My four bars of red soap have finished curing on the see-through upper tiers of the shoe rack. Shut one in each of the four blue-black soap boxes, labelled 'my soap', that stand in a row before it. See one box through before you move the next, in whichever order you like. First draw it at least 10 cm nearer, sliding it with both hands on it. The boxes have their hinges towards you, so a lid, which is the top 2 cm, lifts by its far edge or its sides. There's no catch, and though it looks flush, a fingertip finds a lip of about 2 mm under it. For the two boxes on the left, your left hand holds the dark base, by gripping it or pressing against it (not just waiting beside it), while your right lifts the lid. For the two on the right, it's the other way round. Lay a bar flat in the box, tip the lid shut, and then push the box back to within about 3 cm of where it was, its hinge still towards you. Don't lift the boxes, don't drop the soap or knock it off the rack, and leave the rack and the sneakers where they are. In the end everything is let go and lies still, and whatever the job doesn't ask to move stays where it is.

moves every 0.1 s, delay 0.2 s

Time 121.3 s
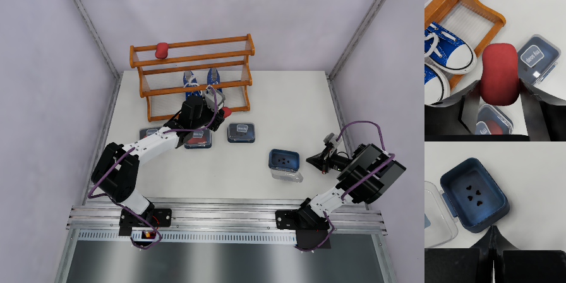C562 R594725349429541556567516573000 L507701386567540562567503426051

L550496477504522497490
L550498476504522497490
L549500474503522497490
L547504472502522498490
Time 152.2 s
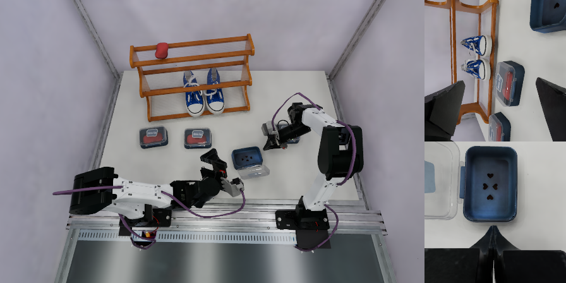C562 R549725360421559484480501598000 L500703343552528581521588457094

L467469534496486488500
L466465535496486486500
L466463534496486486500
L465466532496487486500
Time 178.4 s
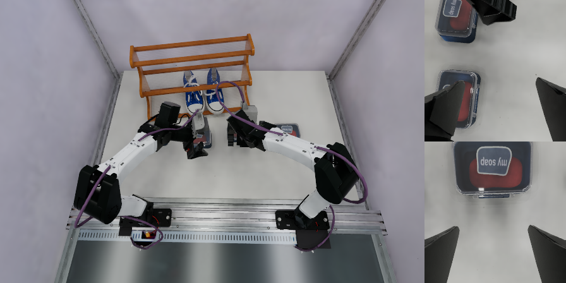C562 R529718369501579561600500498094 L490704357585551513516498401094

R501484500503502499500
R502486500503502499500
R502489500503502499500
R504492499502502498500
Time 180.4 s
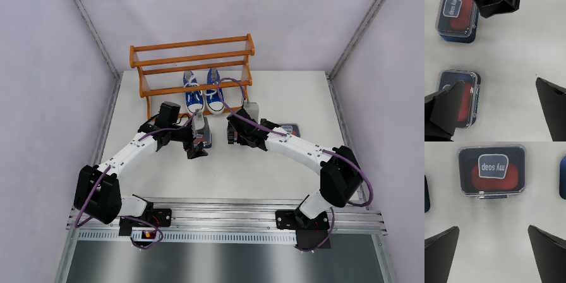C562 R529713369502577564600500497094 L490704357585551513516498401094

hold
hold
hold
hold
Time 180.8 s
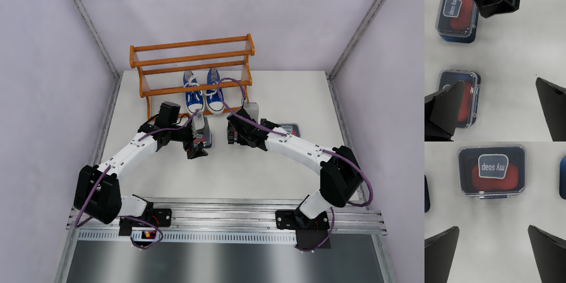C562 R529713369502577564600500497094 L490704357585551513516498401094

done
